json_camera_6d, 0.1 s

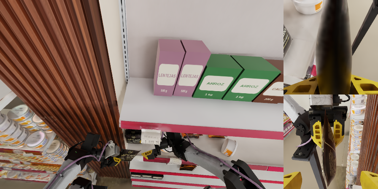R 6 288 642, -97 23 1, -14 -64 75, 62. L -127 347 657, 81 35 47, 16 64 -75, 25. Camera 852, 3 -71 -71
{"right": {"position": [0.006, 0.288, 0.642], "rotation": [-0.174, -0.731, -0.660, -0.143, -0.644, 0.752], "gripper": 0.062}, "left": {"position": [-0.127, 0.347, 0.657], "rotation": [0.563, -0.684, -0.463, 0.162, 0.641, -0.750], "gripper": 0.025}}

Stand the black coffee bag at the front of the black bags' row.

{"right": {"position": [0.006, 0.288, 0.641], "rotation": [-0.174, -0.730, -0.661, -0.144, -0.645, 0.751], "gripper": 0.062}, "left": {"position": [-0.127, 0.347, 0.656], "rotation": [0.564, -0.680, -0.468, 0.160, 0.646, -0.746], "gripper": 0.018}}
